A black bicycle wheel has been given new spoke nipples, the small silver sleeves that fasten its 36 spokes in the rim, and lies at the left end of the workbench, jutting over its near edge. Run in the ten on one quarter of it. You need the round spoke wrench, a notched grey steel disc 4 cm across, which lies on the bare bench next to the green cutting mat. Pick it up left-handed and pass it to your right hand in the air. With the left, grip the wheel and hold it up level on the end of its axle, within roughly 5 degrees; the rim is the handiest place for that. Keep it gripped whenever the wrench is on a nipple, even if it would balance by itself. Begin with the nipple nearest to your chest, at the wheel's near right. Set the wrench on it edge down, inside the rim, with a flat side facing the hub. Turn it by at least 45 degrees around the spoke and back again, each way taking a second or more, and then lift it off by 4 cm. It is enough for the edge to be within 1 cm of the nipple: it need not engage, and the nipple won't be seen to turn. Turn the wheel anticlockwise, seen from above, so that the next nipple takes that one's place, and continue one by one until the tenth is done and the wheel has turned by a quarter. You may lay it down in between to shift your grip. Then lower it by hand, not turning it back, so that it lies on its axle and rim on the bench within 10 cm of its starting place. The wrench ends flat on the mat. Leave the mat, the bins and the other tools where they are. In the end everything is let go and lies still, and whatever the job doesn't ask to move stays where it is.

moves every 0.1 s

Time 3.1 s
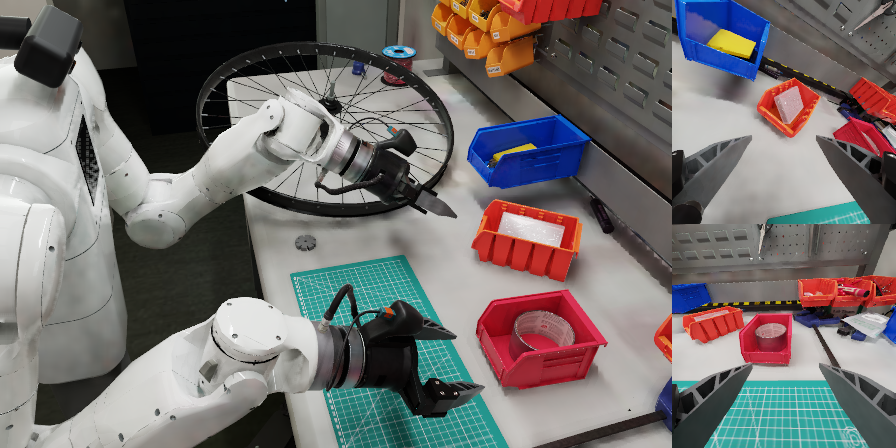C536 R541642374590534526527503404080e407651336 L545641453586549489512459410080e417648465

L497499503503501499500e495500506
L487497508511503495500e481501520
L475496508519506492500e465499535
L466499498523511492500e456495542
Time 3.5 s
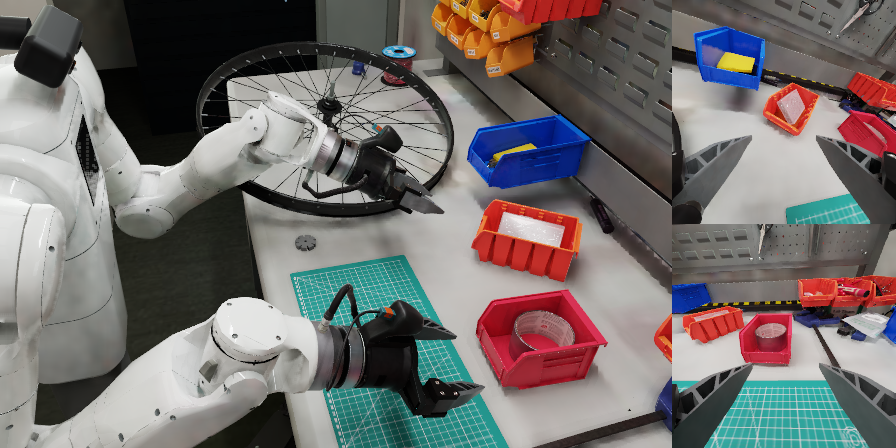C536 R541642374590534526527503404080e407651336 L541639455589545493506472404080e410648472

L465501487521513493500e459491539
L473503486514510496500e471491526
L486504492506505499500e487496511
L496502497
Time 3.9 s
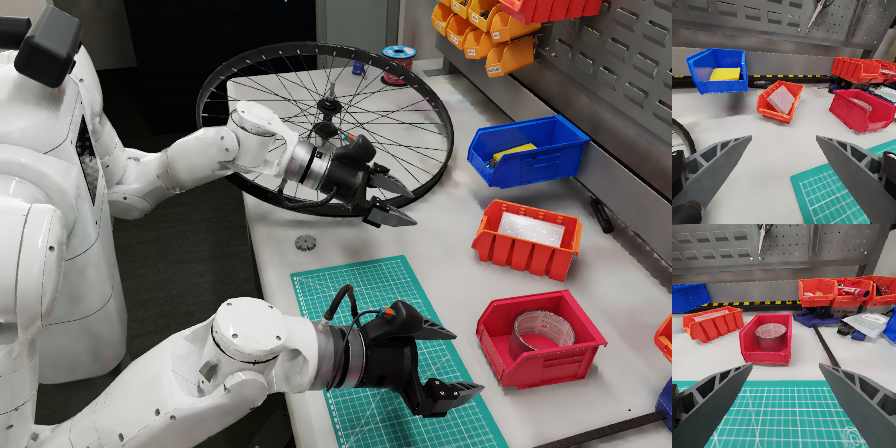C536 R541642374590534526527503404080e407651336 L531639451591541490492493401080e398645483

hold
hold
hold
L495500500502504502500
L490500501504508504500
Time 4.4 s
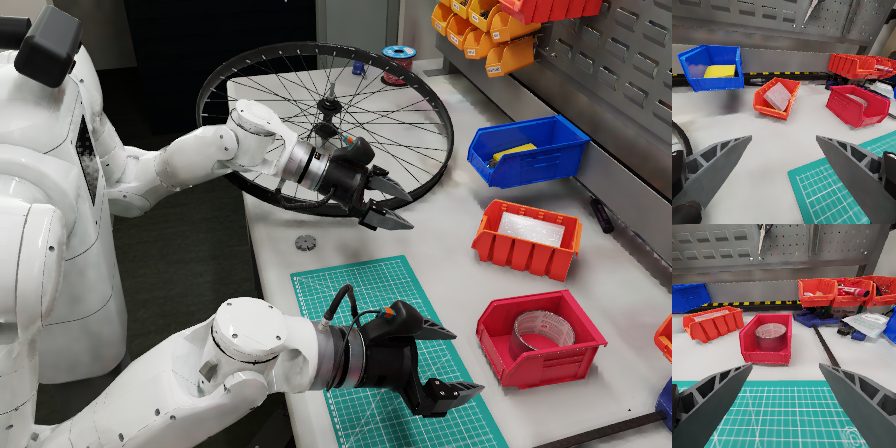C536 R541642374590534526527503404080e407651336 L529640450589543486488494401080e398643486

L485498507507511505500e497473542
L481497509508514507500e496461552
L479497511510515507494
L480496511510515506494
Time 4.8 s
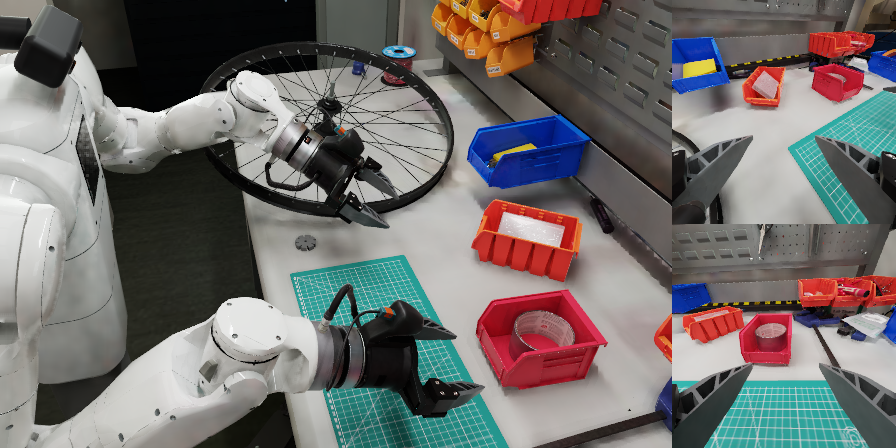C536 R541642374590534526527503404080e407651336 L521640451580554473467501406076e396630503

L479498510510515507494e496447541
L480499512510514507500e497442538
L480499513510514507500
L480499511510515508500
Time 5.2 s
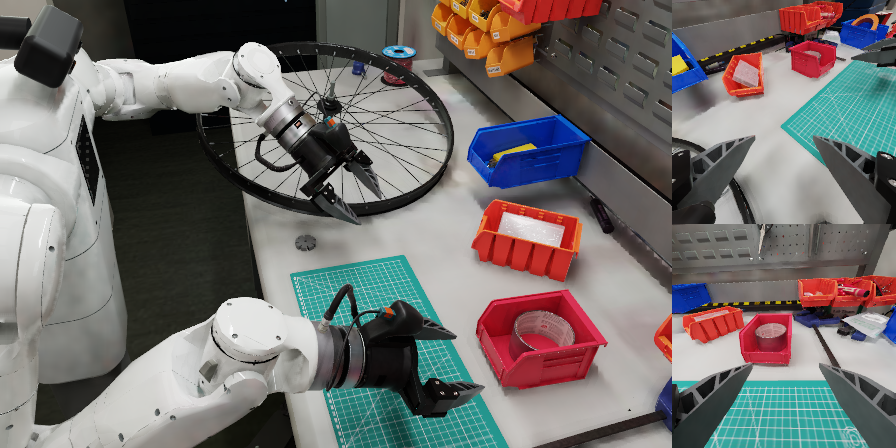C536 R541642374590534526527503404080e407651336 L512640453567564464448506415072e394612515

L481499511510515508495e502456516
L481498510509514507495e503461512
L481497512509514506495
L481497510509515507500
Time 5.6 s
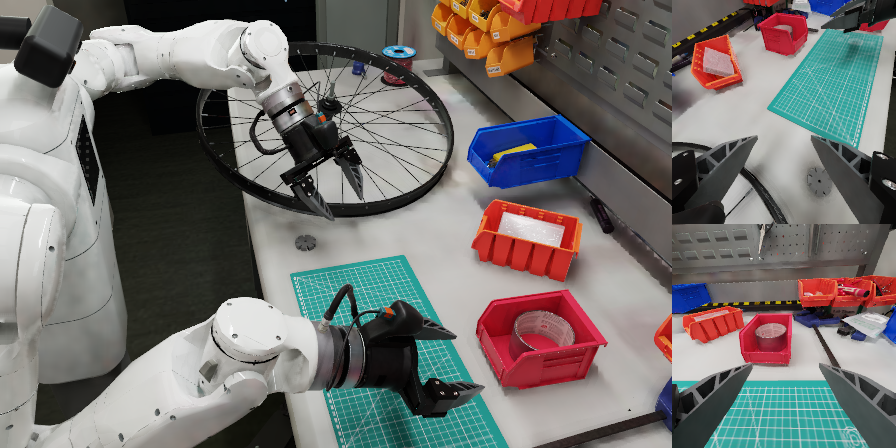C536 R541642374590534526527503404080e407651336 L501641456547578459427509433066e396597520

L482497509509515507500
L483496508508515507500
L482496506508515507495
L483497506508514506495
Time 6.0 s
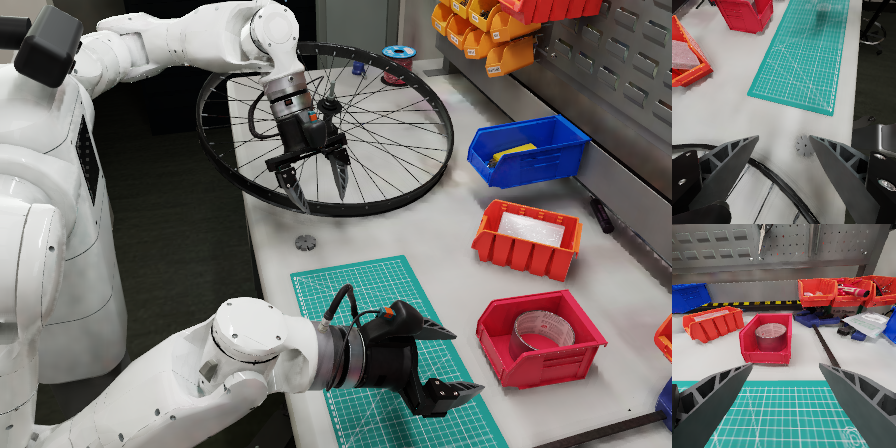C536 R541642374590534526527503404080e407651336 L492641458528587460412506452062e401592521

L491497503504508503500
L493497503504507503500e506488501
L489499504505509504500e508487500
L491497504504508503500
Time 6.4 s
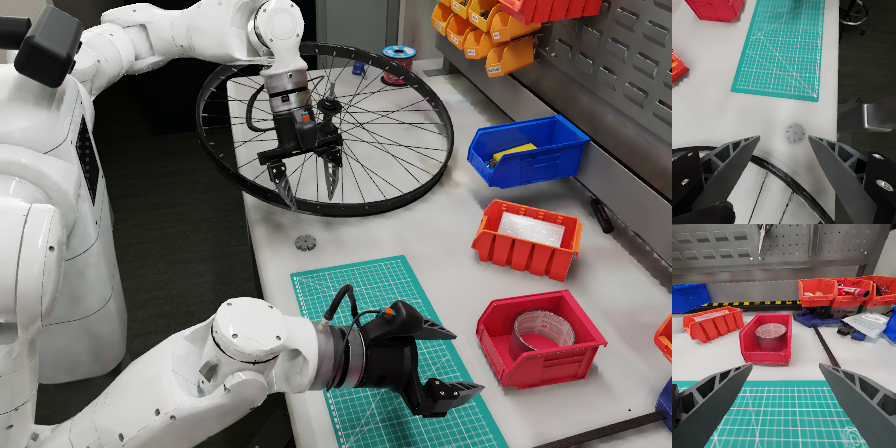C536 R541642374590534526527503404080e407651336 L488641459519591463407504463060e404589521

L494497503503506503500
L494499502503505503495
L494499501503505502495
L494499501503505502500e503487500
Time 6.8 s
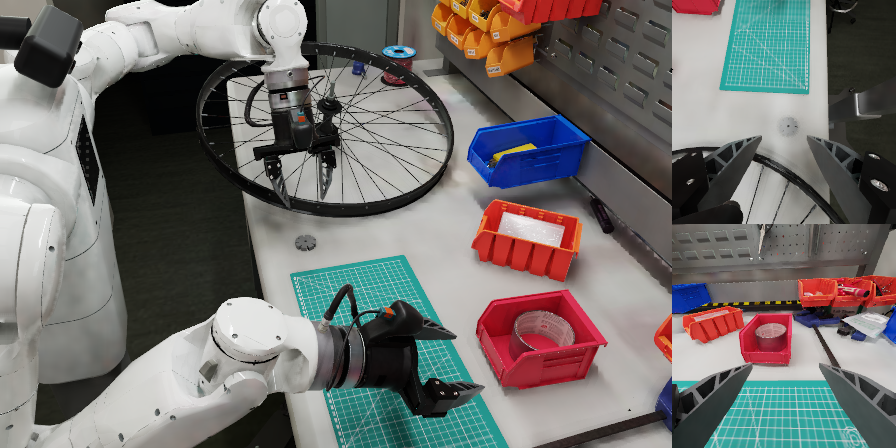C536 R541642374590534526527503404080e407651336 L484641460511593465404501471056e406587520

L494499502502505502500e503485500
L498498504502503501500
L500498502
hold
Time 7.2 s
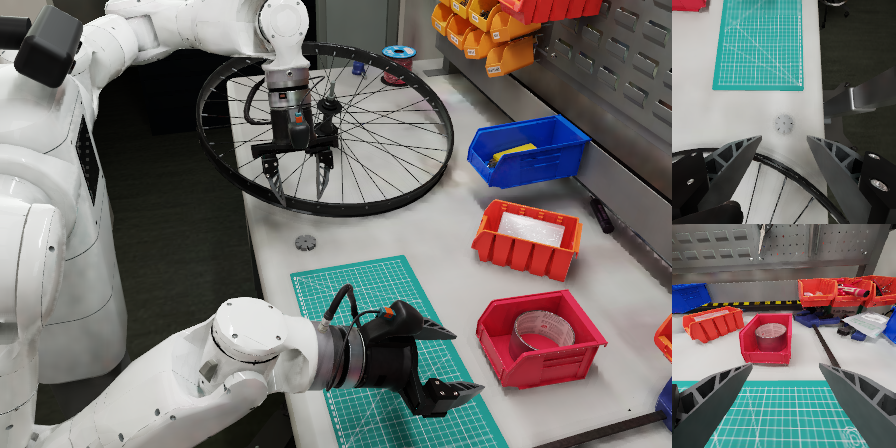C536 R541642374590534526527503404080e407651336 L483641461508594467403500475056e407584520

hold
hold
L501511497
L502522495
L500532491
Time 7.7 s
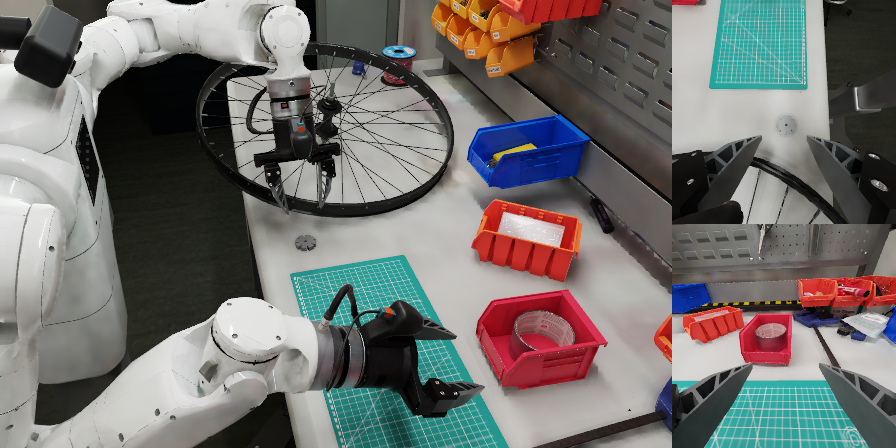C536 R541642374590534526527503404080e407651336 L484646460509594467403501474056e407585520

L500535489
L499526491
R498497503502497502500e507499491 L498518493e504499499
R496493506504494505500e513499488 L501516493e504497499
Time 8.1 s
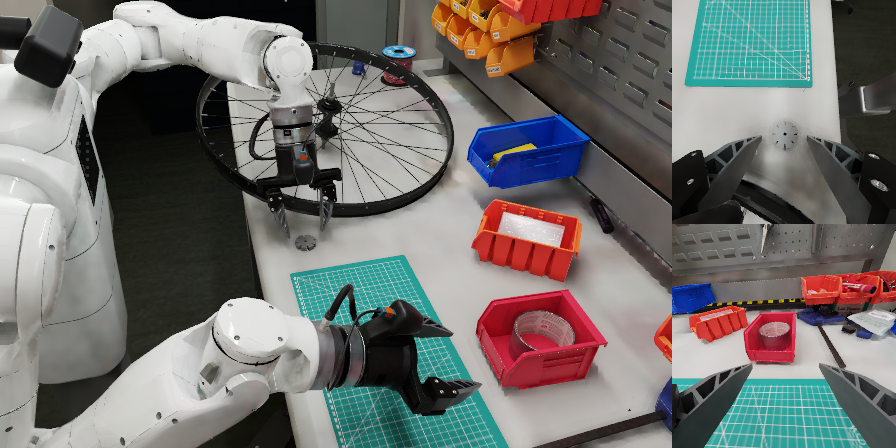C536 R540643375589535529529505404080e407651335 L484655457509594467403500475056e409587520

R495486506506492507490 L500512496
R494482510508489508490 L500507497
R494480509508489509488 L501503498500500500460
R492484508507488511493e531465432 L500501498500500500460
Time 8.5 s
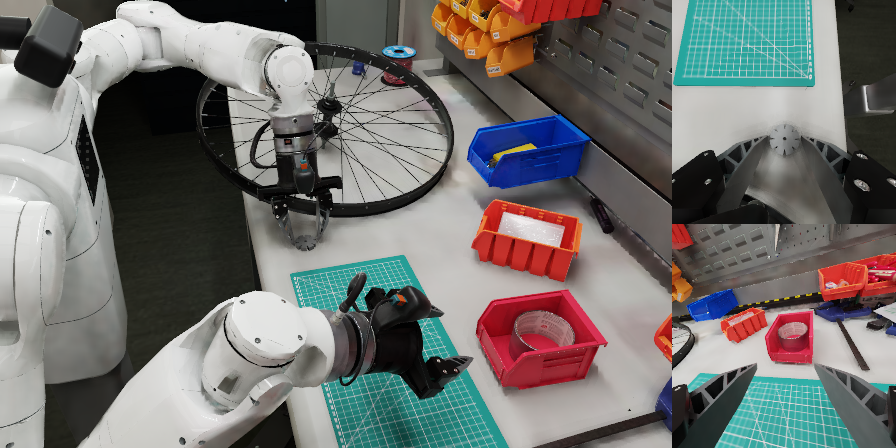C536 R536637381577542548542522412067e418646320 L484658456508594467403500475039e410587520

R491484510508487511490e530463442 L500500499500500500460
R493482509508487511493e527464454 L500500500500500500465
R495483507507489510490 L500500500500500500465
R495484508508489509493 L500500500500500500465
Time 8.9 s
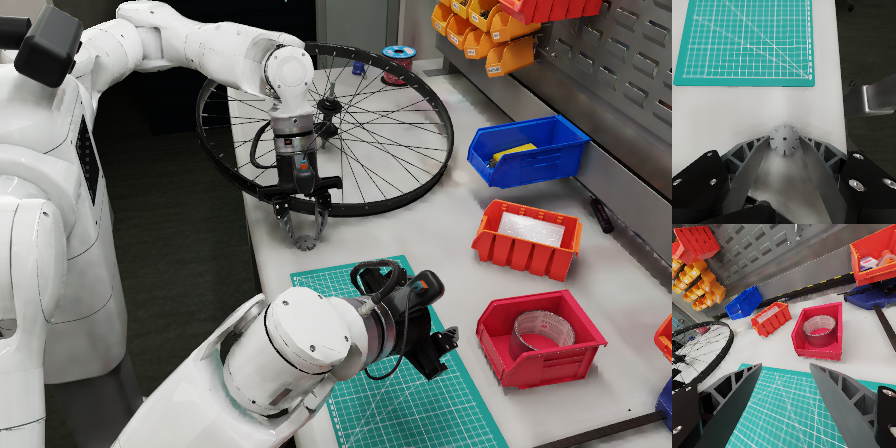C536 R532630386559546567553540426055e429633303 L484658456508594467403500475037e410587520

R495485510508489509490e520469476 L500493501
R494486511508489510493e521466477 L499486503
R494487512508489510490 L504474503499499498490
R495488513507489510493 L509465503498497496490
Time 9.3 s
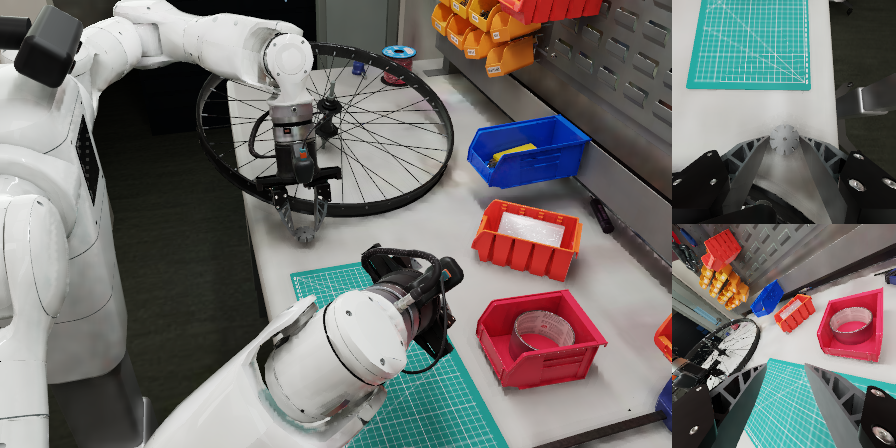C536 R529624391542544579557555439045e436623296 L484654456508594467403499475037e409586520

R497492508504493506500e513474488 L508473502499498496490e496487501
R497494508504494505494e511475489 L513476498498496494490e496489501
R494493513506492507494 L520474495496494492490
R496493513505493507500 L522473495496494492490
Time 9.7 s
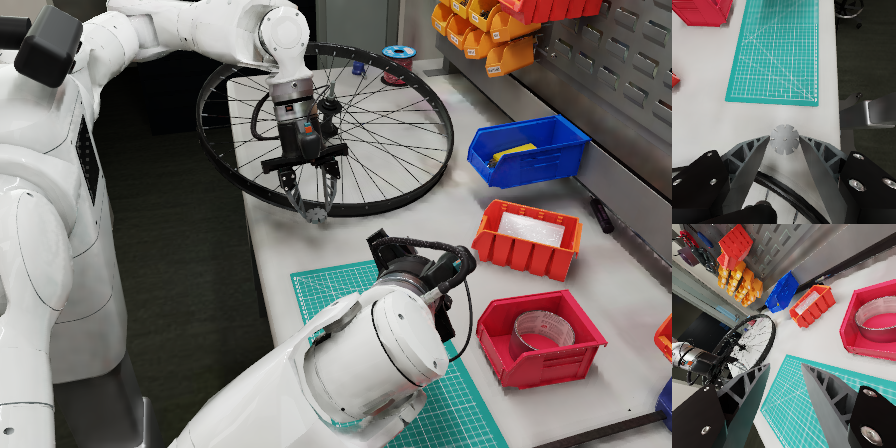C536 R526620397526540588558566452037e444614294 L490642455519591463406507468037e407582520

R495492517505492507494e519487502 L523474493496493491490
R494490523507491508495e522483502 L525473491495492490490
R496493519505493507500 L520478492496494491490
R497494524504493506500 L520480493496494492490
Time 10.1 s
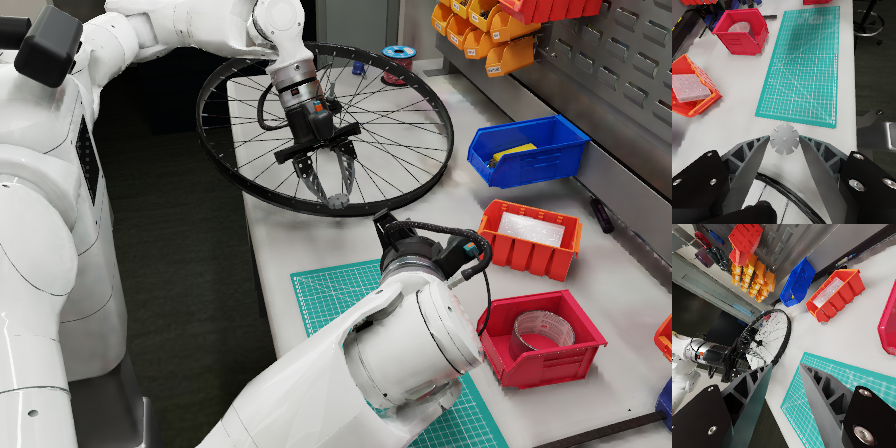C536 R524617404514535593555575463032e450610295 L499633452533586461410515459037e407582520

R495494532506492506500 L522479491495493492490
R494494533505492506500 L522480491495493491490
R495496533504493506500e523498515 L520481490496494492490
R497497532504495504500 L518482491496495493490e503496500
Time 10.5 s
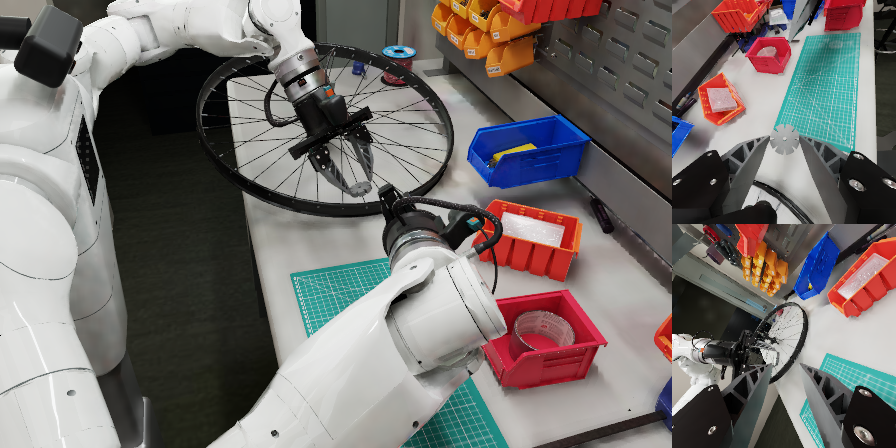C536 R521614418500528596551582476032e461610302 L509624448548578459418523447037e408584520

R497498528503496503500 L517483491496496493490e502495500
R497499522502496503500 L514486495498496494490
R498498518502497503500e512493507 L511489496498496495490
R499499514502498502500e510490504 L508491495498497496490
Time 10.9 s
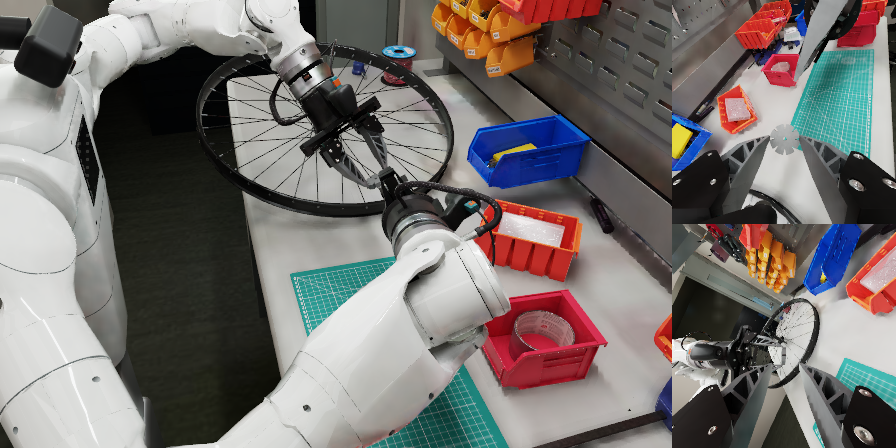C536 R520613427494524597549585481032e466611307 L514620446555573459423527442037e409583520

R499501511501498501500 L506493496498498497490
R500501509 L505494496e501493500
R499500508501499501500 L505494497499499498490e500491500
R499499507e506488500 L506494500
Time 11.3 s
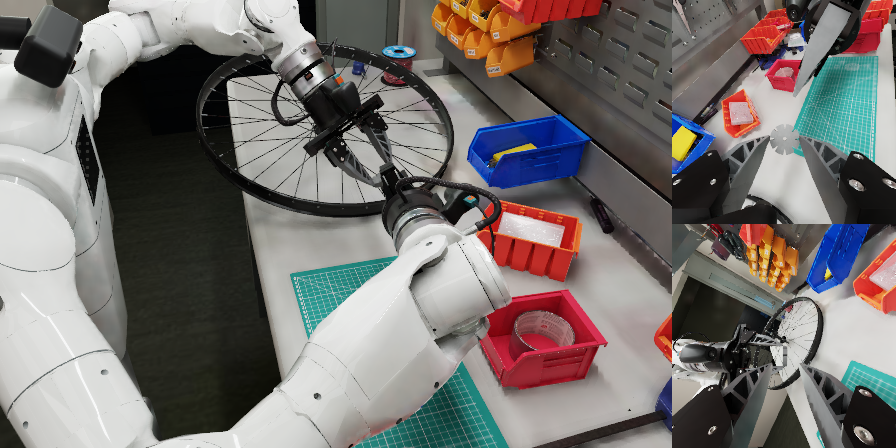C536 R520613431492523597548586484032e468610309 L516617445559570459425528440037e410582520

R499499508501499501500e507485499 L506494499499498498490
R500501507 L505494498499498498490
R500501505500499501500 L503496499
R500500502 L501497499
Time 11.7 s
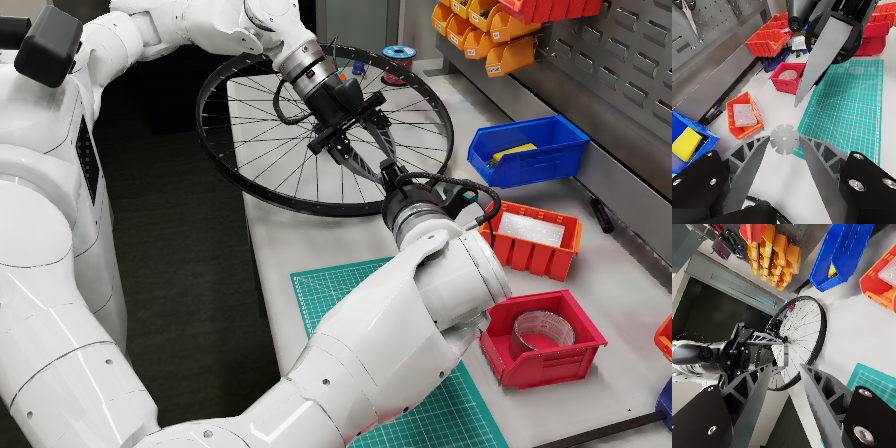C536 R519613433491522597548587485032e470606309 L518616445561569460427528438037e410581520

Re502494499 L501498500e498495500
Re501494498 Le498495500
L501498501
L501498501
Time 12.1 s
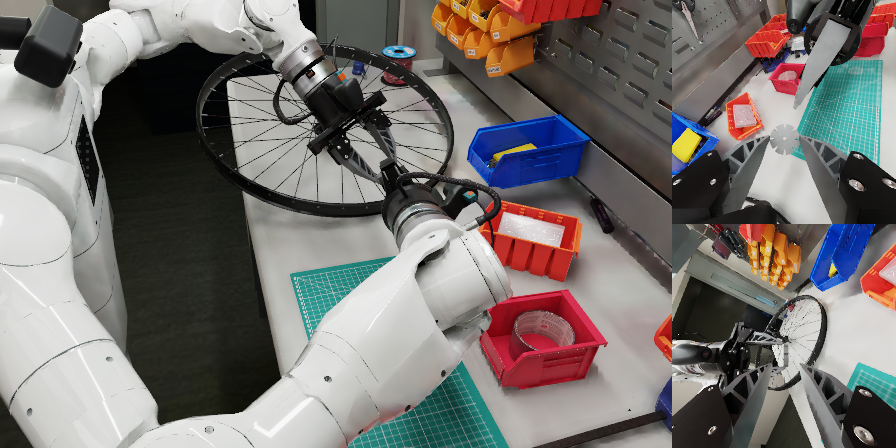C536 R519613433490522597547587485032e470605309 L518616444561569460427528438037e410580520

hold
hold
hold
hold
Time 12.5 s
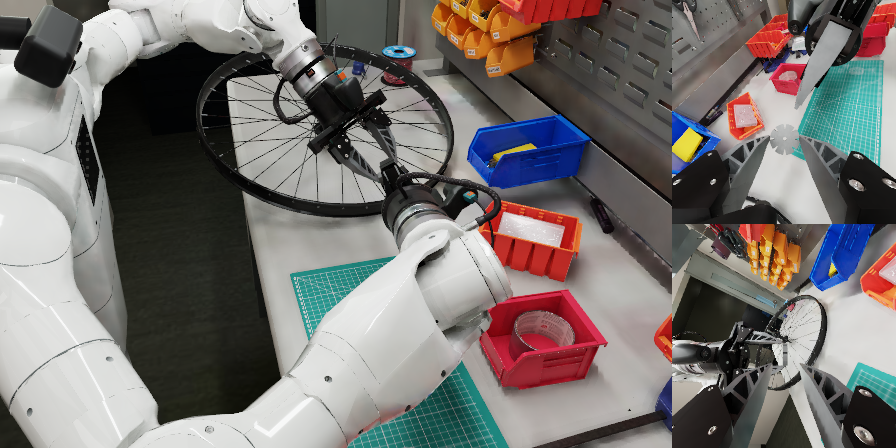C536 R519613433490522597547587485032e470605309 L518616444561569460427529438037e410580520

hold
R500502509500500500494
R499503515500500500494
R497503517
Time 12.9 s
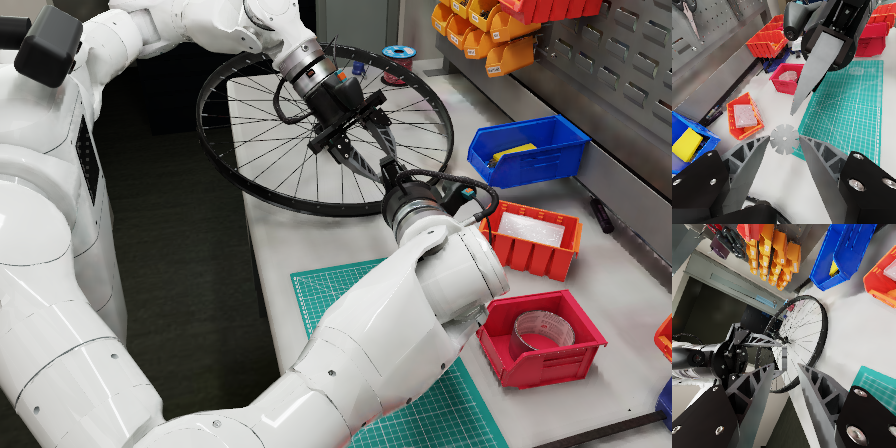C536 R519613436491522597547587485027e471606310 L518616444561569460427529438037e410580520

R498502514e506494504
R498501508e504490501
R498503505
R499503506
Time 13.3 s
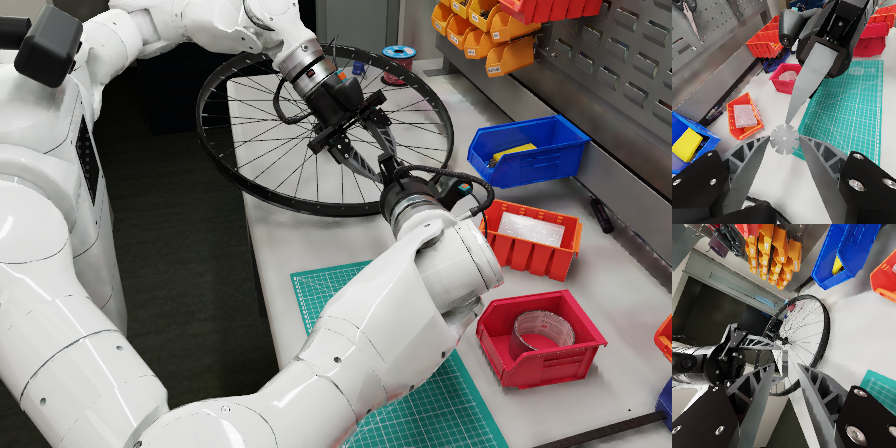C536 R519614440490522597547587485027e473604311 L518616444561569460427529438037e410580520

R498502508
R499502508
R499502508e504493502
R499502508e504491502
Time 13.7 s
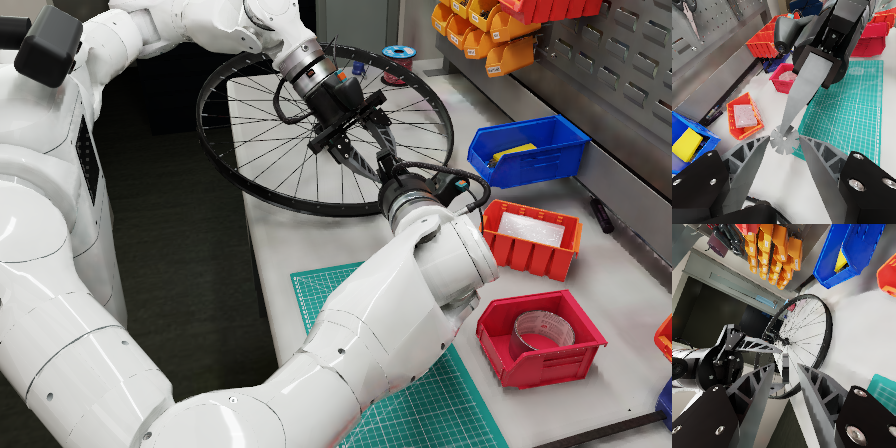C536 R519615443490522597547587485027e474603313 L518616444561569460427529438037e410580520

R499502504499500500474
R499501501500500500474
R499500500500500500487
R499501500500500500494
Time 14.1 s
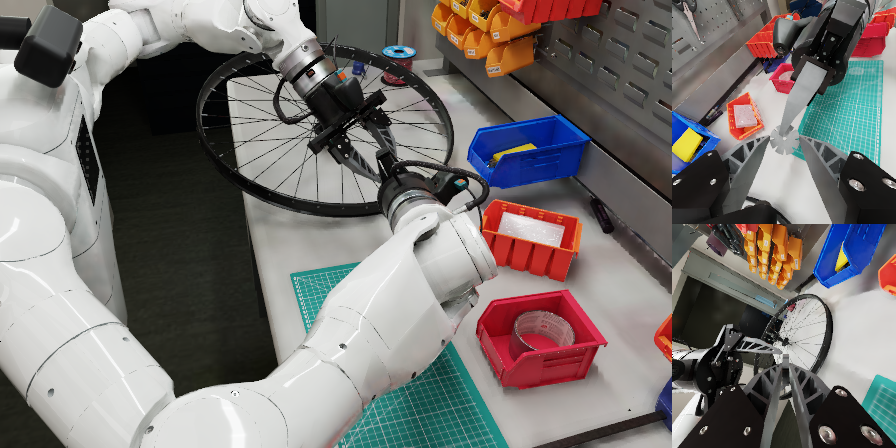C536 R518615444490522597547587485008e475602313 L518616444561569460427529438037e410580520

R499501500500500500494
R500501500500500500494
R500500500
R499500500
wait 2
L500500500500500499514
L500500500500500499512
L500501500500500500509
L500501500
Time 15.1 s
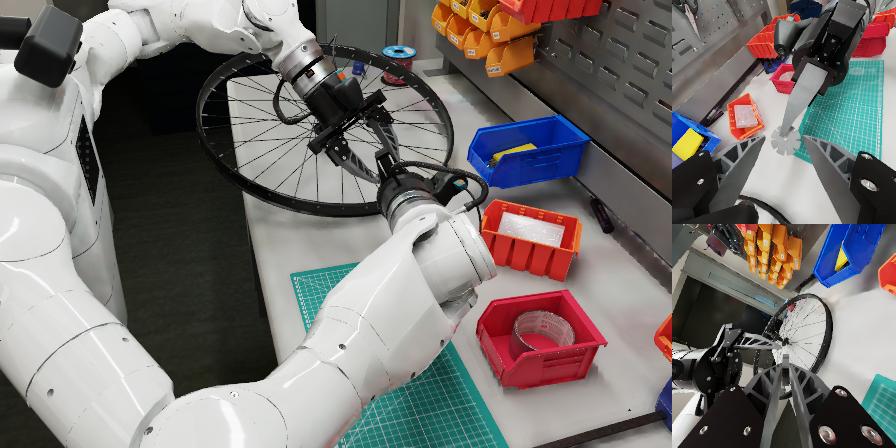C536 R518615444491522597547587485008e475602313 L518615444561568460427529438047e409580520

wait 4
L495495503
L490489507
L486484518500496500500
L483484526500493501500
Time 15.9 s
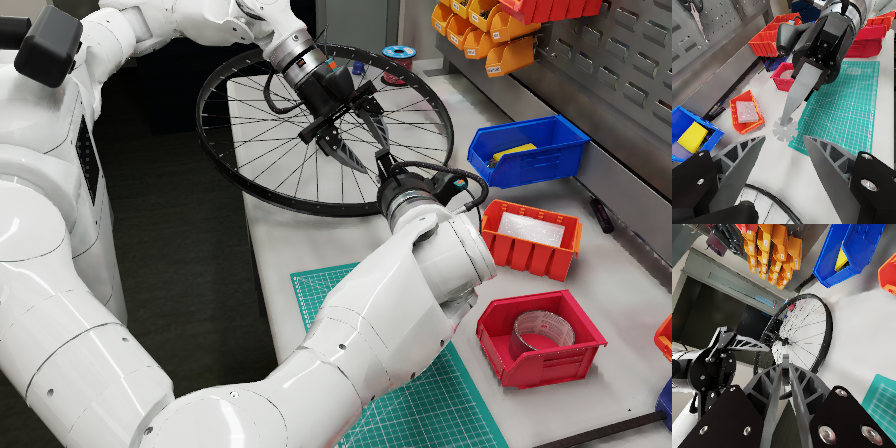C536 R518615444491522597547587485008e475602313 L513612449561569462428527436047e405579521

Re502492499 L487487524500494500500
Re502491499 L488490525500493501500
L485492530500490502500
L485491534500488502500
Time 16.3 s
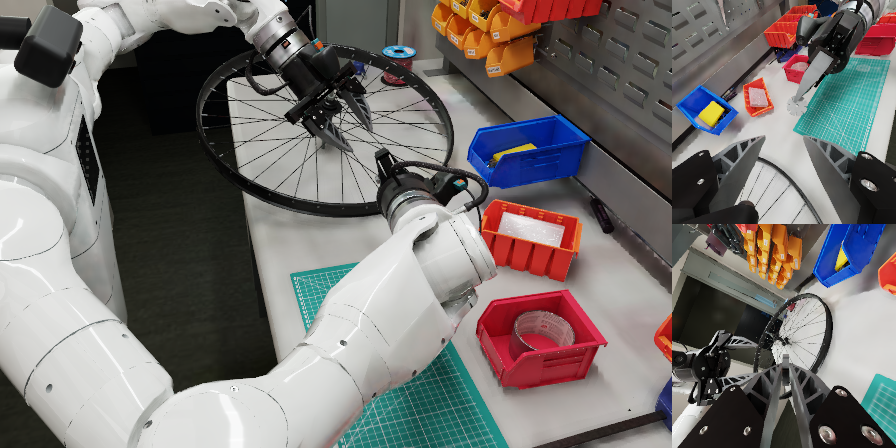C536 R518615444490522597547587485008e475600312 L507609460563571469436525428047e395578521

L491493522501493501500
R497500503500498498493 L492492524501492500500
R493499506501496496493 L488492530500489501500
R491499508502495495493 L486490537501487501500
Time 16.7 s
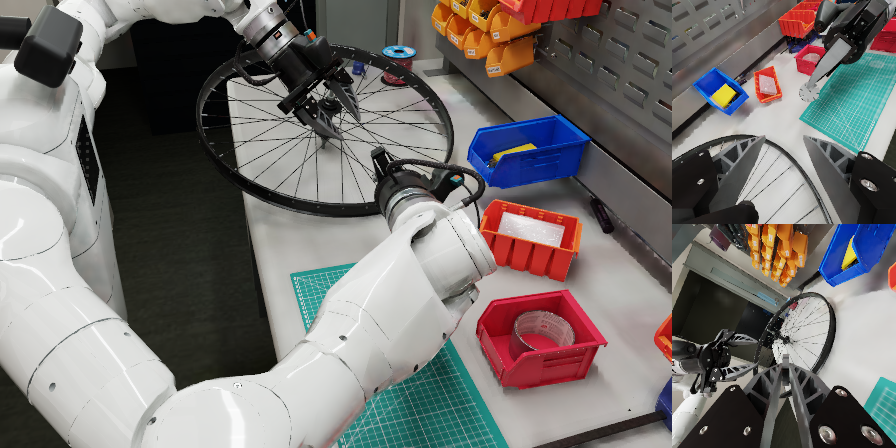C536 R516615445488521597551585488008e476600313 L503609468563573476443523421047e388573521

R494500505501497497493e504493502 L489489529501490500500e475483494
R491500507501495496493e505492504 L487488537500487501500e469479492
R486499510502493493493 L484488544500485502500e462466486
R484499513503492492493 L482487551500482502500e461470485
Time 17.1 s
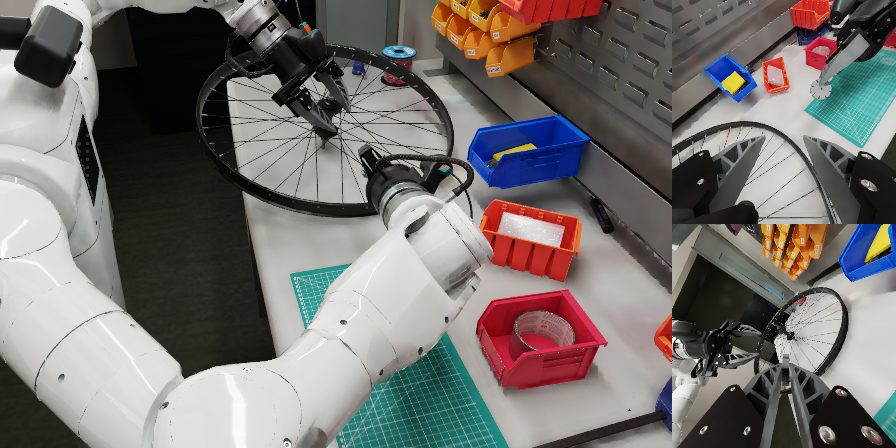C536 R512614449482520596559581495008e478599316 L499608476563576482450522416047e381566518

R490500508502495495493 L486487546501484501500e466474485
R490500508502495495493 L486486546501484500500e468480486
R486499510502493493493 L487489542501486500500
R483499513503491492493 L486493537500488502500
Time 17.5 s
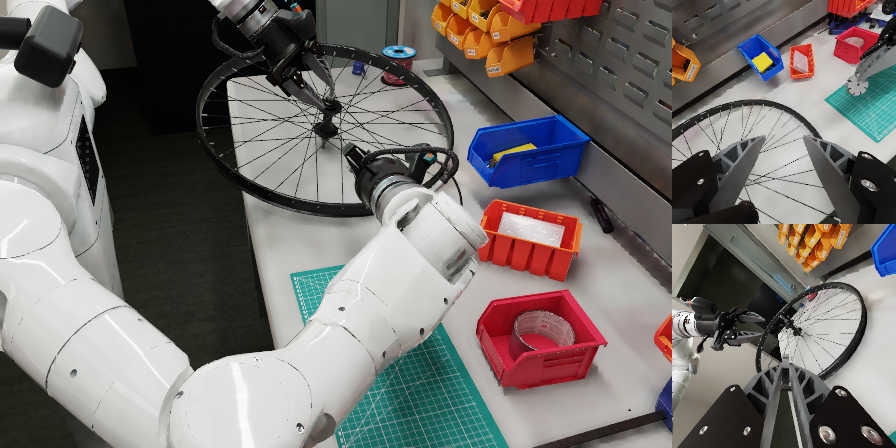C536 R506614452474519595566575503008e479600319 L493606492563578495467521408047e371558513

R490498508502494495493 L492494523500492501500e485475484
R490500508502495495493 L492495524501492501500e485468480
R487499510502493493493 L486500532501489503500
R483499513503491492493e508493513 L485499537500488503500
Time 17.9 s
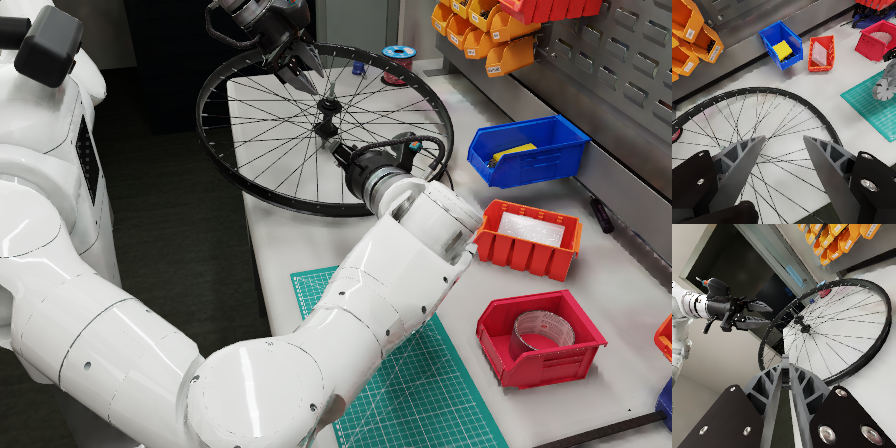C536 R501613456467518593572568513008e482600323 L489604503561579503479520404047e365549507

R490499508502495495493 L491498524500492502500e493476481
R490502507501495495493 L492498523500492502500e495469477
R486501510502493492493 L486501532501490504500
R483499513503491491493 L485500537501489503500
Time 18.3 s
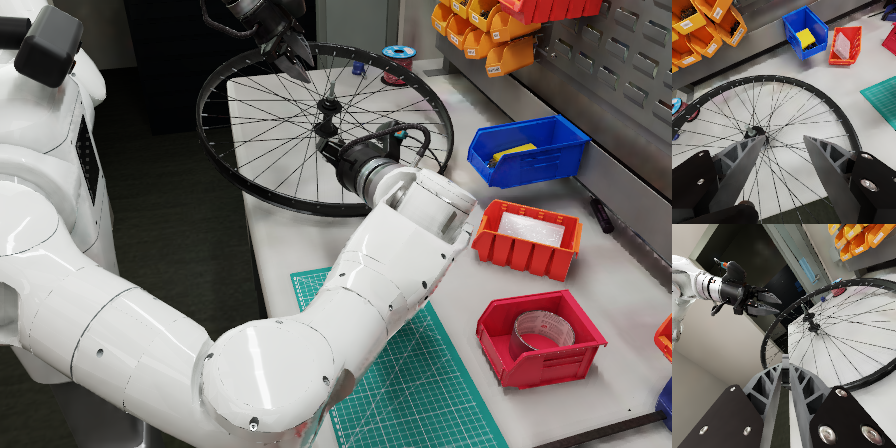C536 R496613460461518590576561520008e484598327 L485603513558581510489520403047e363542501

R490499508502494495493 L491500522500493502500e500478481
R490501508501495495493 L491499523500492502500e503473477
R487502510502493493493 L485501532501490503500
R482500512503491492493 L485501537500489503500
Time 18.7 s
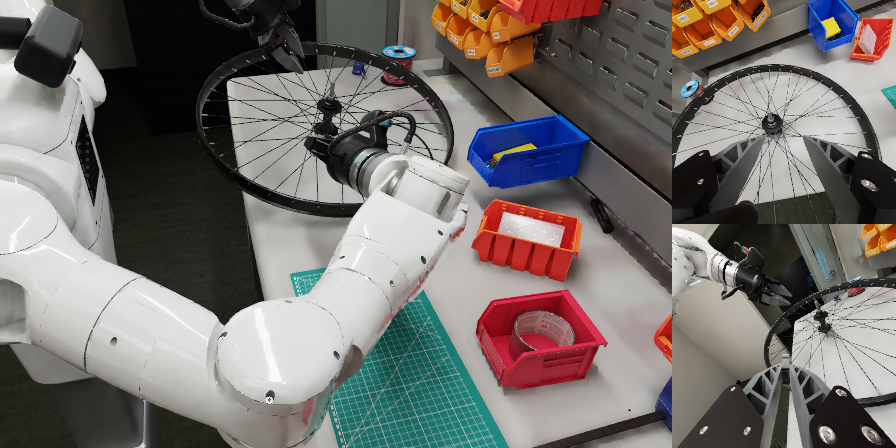C536 R491613463454519587579553530008e486598332 L480603523554583517500520402047e363535495

R490501508502495495493 L491501523500492502500e508480483
R490501508502495494493 L491500524500492502500e512476479
R487503510502492492493 L485503531501491504500
R483502512502491492493 L485503537500489503500
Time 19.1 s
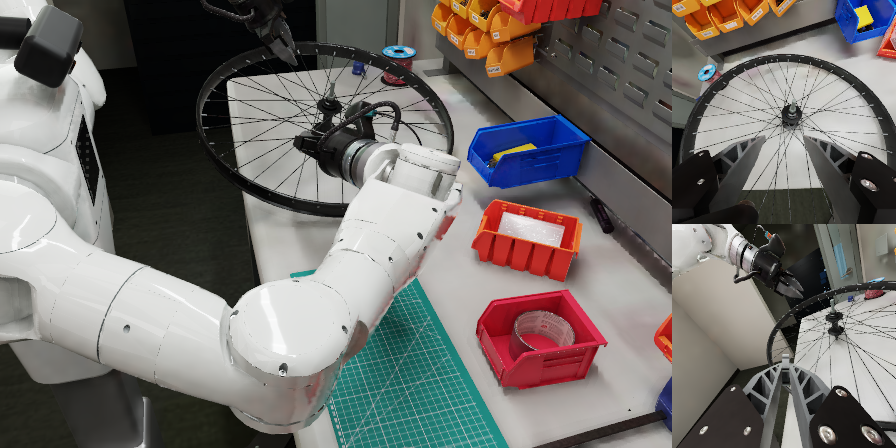C536 R485613467448521583580544540008e487597337 L476603534549584523511520403047e367528489

R490502507501495495493 L491502523500493502500e512487489
R490502507502495494493 L491501524500493502500e515484487
R486504510502492492493e503501516 L486503531500491503500
R482504512502491492493e503501521 L484503537500490503500
